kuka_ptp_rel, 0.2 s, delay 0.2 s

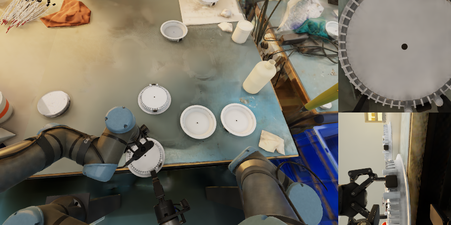R joints 40 -125 -132 -90 23 258, 133 49 7, 96 26 -11, -10 -2 -99, 68. L joints -114 -90 -142 -37 91 118, 261 123 17, 0 0 -100, -61 79 0, 87. Camera 82 22 731, 41 -8 -91, -8 -100 5

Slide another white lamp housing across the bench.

R: GRIP(68.3)
L: PTP_REL {A1 -0.95, A2 0.58, A3 0.01, A4 -0.57, A5 0.02, A6 -0.94}
L: GRIP(87.3)
